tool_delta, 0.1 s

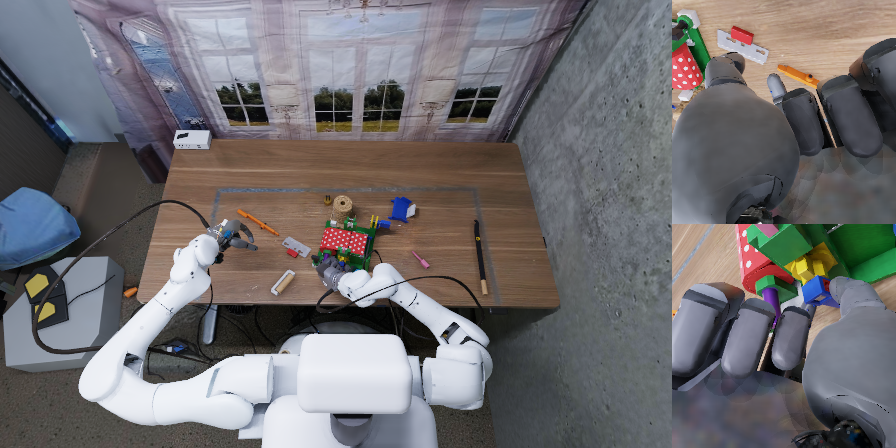R 33 1270 532, 33 49 80, 93 -29 -21, 18, tips -62 -147 231, -60 -172 231, -26 -135 139, -12 -144 129, 5 -151 122. L -254 1154 558, 41 90 -18, -44 36 82, 28, tips -69 149 218, -68 186 218, -32 147 125, -13 153 117, 9 153 118. Camera 1335, 1 88 48, 100 -1 0

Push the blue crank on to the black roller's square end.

R500500501500500500482t500500500i500500500r500500500 L500500500500500500502t500501500i500499500m500500500
